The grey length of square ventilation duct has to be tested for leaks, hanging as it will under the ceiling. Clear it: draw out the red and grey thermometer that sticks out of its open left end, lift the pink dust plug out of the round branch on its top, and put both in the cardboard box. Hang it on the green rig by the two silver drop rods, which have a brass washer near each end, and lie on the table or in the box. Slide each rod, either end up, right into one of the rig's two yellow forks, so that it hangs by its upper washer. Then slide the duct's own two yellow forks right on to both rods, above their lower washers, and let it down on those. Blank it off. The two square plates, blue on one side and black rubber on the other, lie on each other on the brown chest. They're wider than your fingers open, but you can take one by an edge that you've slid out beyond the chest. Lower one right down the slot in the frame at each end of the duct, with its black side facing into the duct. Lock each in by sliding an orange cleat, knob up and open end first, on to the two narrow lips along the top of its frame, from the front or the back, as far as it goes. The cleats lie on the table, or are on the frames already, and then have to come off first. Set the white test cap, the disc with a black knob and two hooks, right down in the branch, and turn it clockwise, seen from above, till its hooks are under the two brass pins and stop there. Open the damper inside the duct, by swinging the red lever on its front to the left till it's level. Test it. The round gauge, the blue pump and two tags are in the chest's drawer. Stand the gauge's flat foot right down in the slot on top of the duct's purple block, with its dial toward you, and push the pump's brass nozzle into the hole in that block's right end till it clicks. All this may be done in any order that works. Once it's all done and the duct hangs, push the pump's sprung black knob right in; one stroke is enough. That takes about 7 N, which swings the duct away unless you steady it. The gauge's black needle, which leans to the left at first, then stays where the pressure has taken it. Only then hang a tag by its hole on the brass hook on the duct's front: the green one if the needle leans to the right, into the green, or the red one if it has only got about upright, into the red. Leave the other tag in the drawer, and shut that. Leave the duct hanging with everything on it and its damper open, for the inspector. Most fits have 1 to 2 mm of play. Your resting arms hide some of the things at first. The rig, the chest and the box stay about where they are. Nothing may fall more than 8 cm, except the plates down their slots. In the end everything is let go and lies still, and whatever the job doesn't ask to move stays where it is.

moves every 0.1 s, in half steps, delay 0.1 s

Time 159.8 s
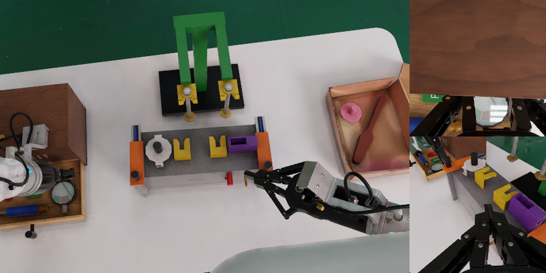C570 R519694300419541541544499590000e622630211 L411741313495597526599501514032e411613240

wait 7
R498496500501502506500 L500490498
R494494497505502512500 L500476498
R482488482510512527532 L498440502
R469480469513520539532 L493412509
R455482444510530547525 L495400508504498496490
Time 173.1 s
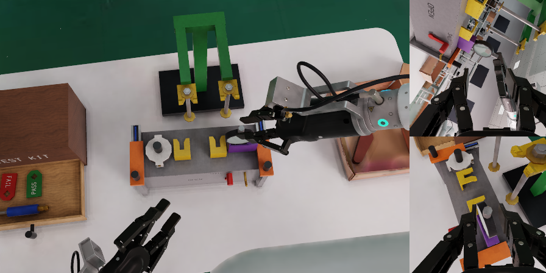C570 R518683320430569518525501597030e606596253 L483694284561512579474409534046e410644164

R555474491500512500500 L433520512518518550488
R565488490500522498500 L425520513521522558500
R571500488500524496500 L418522515521524562500
R567500492502522498500 L418518515521526562500
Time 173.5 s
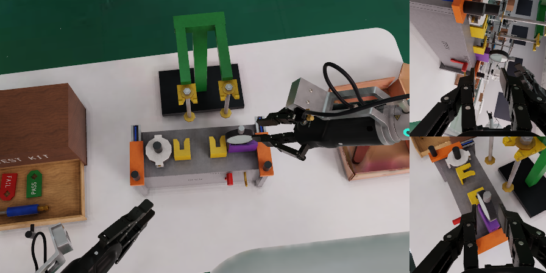C570 R527679317433570525536502593030e615593246 L469699286564526572516404522034e400636170

R547498496502516498500 L418518515518530564500
R533502495502512496500 L418518515518532564500
R516498499502504498500 L416512519518534564500
R510498501 L418512517517534562500
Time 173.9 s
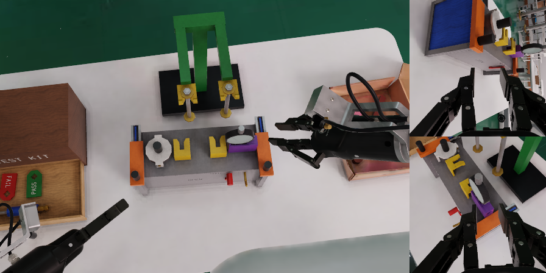C570 R533679316435570531543501590030e622591239 L456704288564545563555416504034e392626178

R506500501 L420506519517538560500
L426504517515540560500
L424500523515542560500
L428498522513546557500
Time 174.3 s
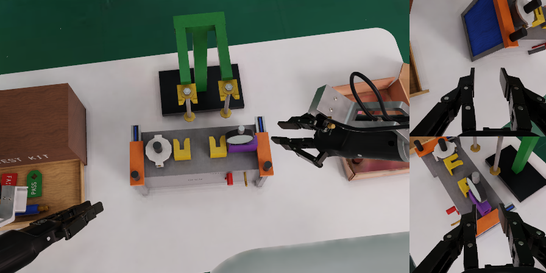C570 R534679316435570531544500590030e622591238 L440709289556566551582448478034e386616188

L430498522509546557500
L434496524509548555500
L440494523505552553500
L442500519501550552500
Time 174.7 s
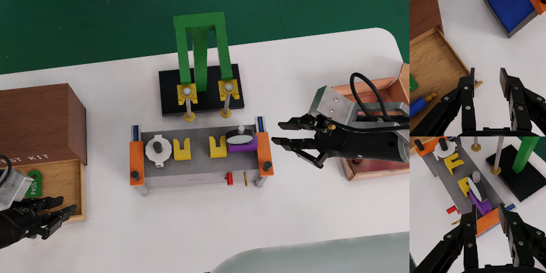C570 R534679316435570531543500590030e622591238 L425712290539584537583485446034e386611200

L448500519499552552500
L448504515495554552500
L451508514490556549500
L451510512486556547500
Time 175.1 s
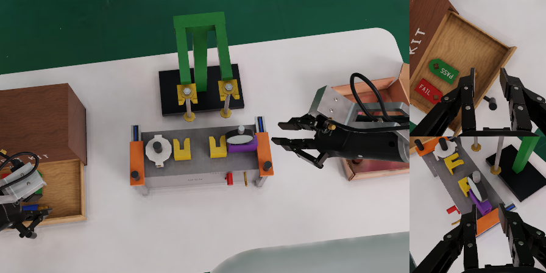C570 R534679316435570531543500590030e622591238 L410714291515596522557510418034e391609216

L457516512482552541500
L459520510478550538500
L471530507481538528500
L485538509486526519500
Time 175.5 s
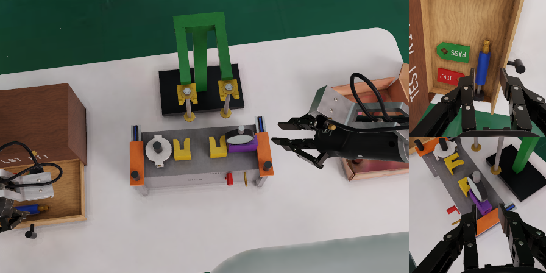C570 R534679316435570531543500590030e622591238 L398720292489599507516508402034e403608234

L490536505491514509500
L498530502496506504500
L502516500
L500506496e498494500
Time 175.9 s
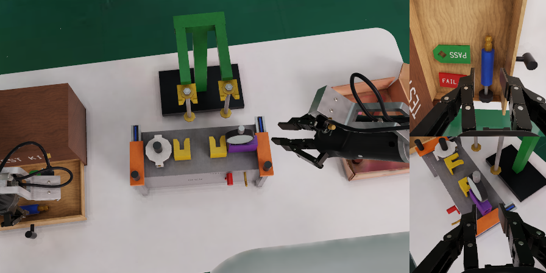C570 R534679316435570531543500590030e622591238 L397725293485599504510505401034e409609239

Le494492499
hold
hold
hold
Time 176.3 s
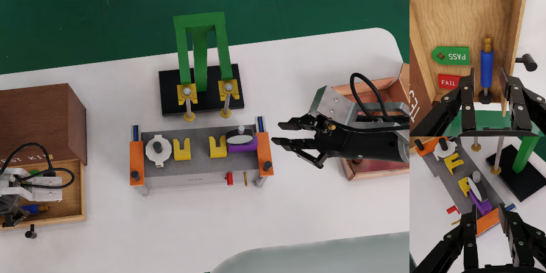C570 R534679316435570531543500590030e622591238 L397725293485599504509505401034e409609240

hold
hold
hold
hold
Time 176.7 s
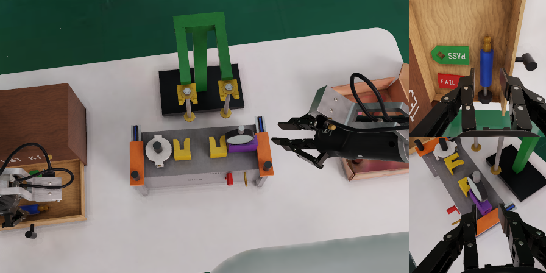C570 R534679316435570531543500590030e622591238 L397725293485599503510505401034e409609240

hold
L500512500
L498524502
L496540502500500498500
L498548504
L498548502
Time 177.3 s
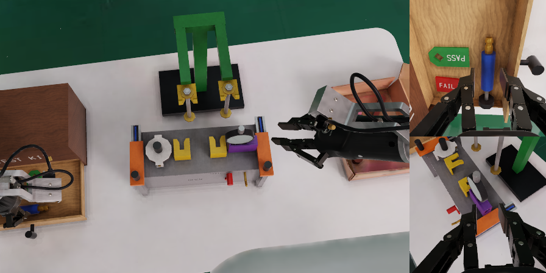C570 R534679316435570531543500590030e622591238 L395730293485599504510505401034e411611240

L504544502
L504536502
L504528502
L506516503e504508498
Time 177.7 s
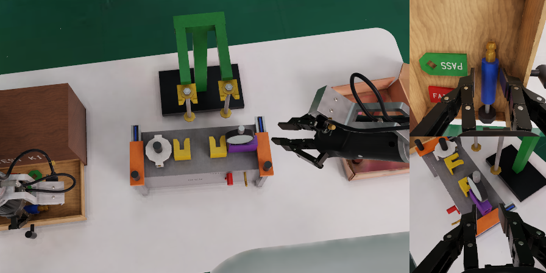C570 R534679316435570531543500590030e622591238 L394739293485599504510505401034e414615242

L506506501e496504496
L504502500502500500466e493502493
L502500500502500500466
L496500498500502500478
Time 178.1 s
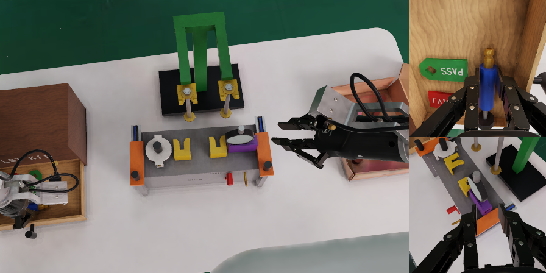C570 R534679316435570531543500590030e622591238 L395739294486599504511506401022e415615242

L496502500500502500479
L502500502500500500479
hold
hold
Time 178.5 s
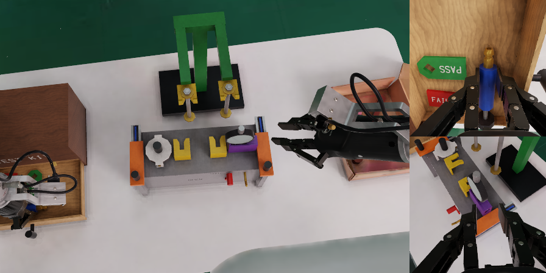C570 R534679316435570531543500590030e622591238 L394739293486599504510506401022e415615241

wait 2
L502488502
L502476504
L495444508
L491420507
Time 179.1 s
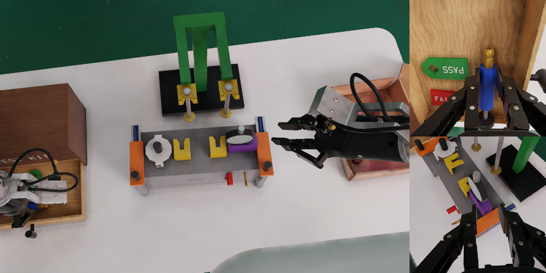C570 R534679316435570531543500590030e622591238 L396736294486599504510505401022e413613241

L495408510504498498490
L499408508506494497490
L520420506516484483490
L539432508525474470490
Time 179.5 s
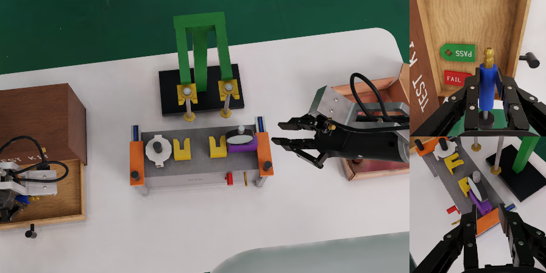C570 R534679316435570531543500590030e622591238 L398719296490599507514509401022e406606237

L542446498526468460490
L541456494524464456490
L547462494522462452490
L551466493518464451490
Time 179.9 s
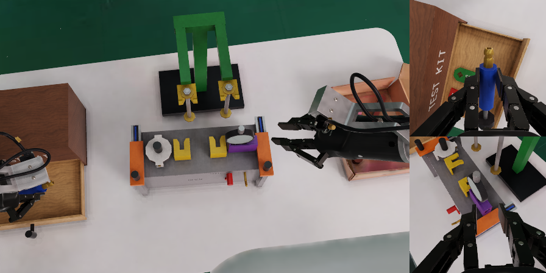C570 R534679316435570531543500590030e622591238 L414706299520593530543519412022e391605217

L551472491515464449490
L555476491513466447490
L555480487507466446490
L560484485505468446490
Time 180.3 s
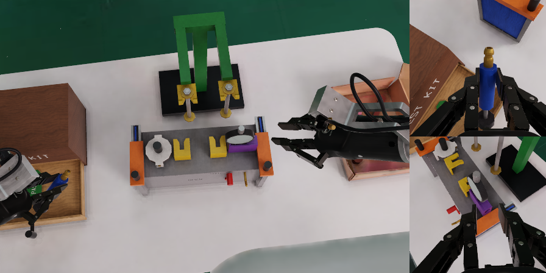C570 R534679316435570531543500590030e622591238 L427699300543578545565508424022e385608201

R490496499500498502500 L563484488503470446490
R480494498500496504500 L566488484499470444490
R455488492497492508512 L572490486499472444490
R433486482495486512512 L577492489499472444490
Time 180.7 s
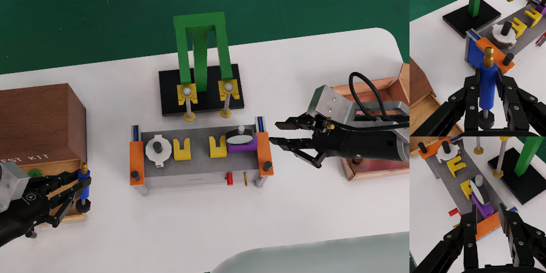C570 R531678315433569529542501591031e621592239 L442691301559554560577482439022e386613189

R404486471497484514509 L585494494499474444490
R387492464497484516500 L593492498499476444490
R385510464499484516500 L597490511503474446490
R394530472499486514500 L601486521507472448490
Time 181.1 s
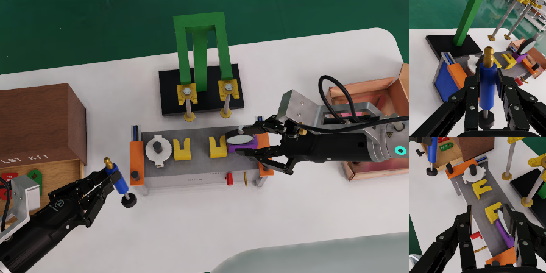C570 R513675310424562521531506595042e616596244 L458687302563528572575454452022e394629181

R416540474499490510500 L598490527506472452490
R430534480497494508500 L593488535506472458490
R453524488497496506500 L575486533505474468490
R468516497 L564486528504478474490
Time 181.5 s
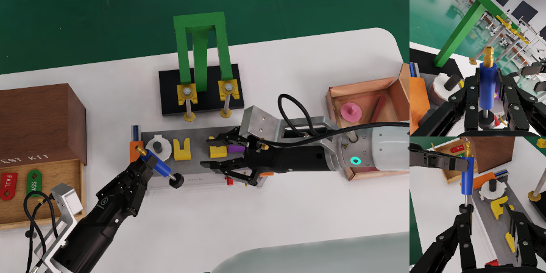C570 R498681306419557516525508597042e610604248 L476684309553507585568436463022e413649174

R484510501 L540492520504486482490
R492502499 L527494512501490488490
R498500502 L509496507500494496490
L506496501
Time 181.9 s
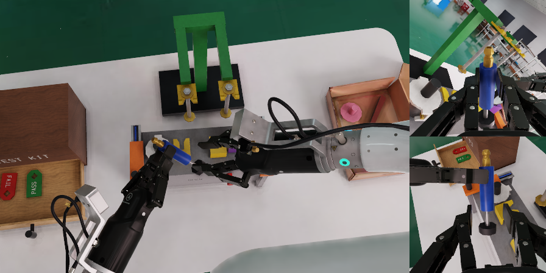C570 R495683306418556515524509597042e608606249 L483682312544500590564430468022e428657171

hold
hold
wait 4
R492506503
R486510505502502500500
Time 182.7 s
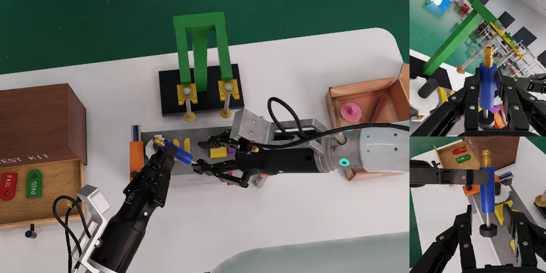C570 R495683306419556515524509597042e608606250 L483682312544500590564430469022e429657171

R475518506
R472526503502502498500
R472526503
R470520499
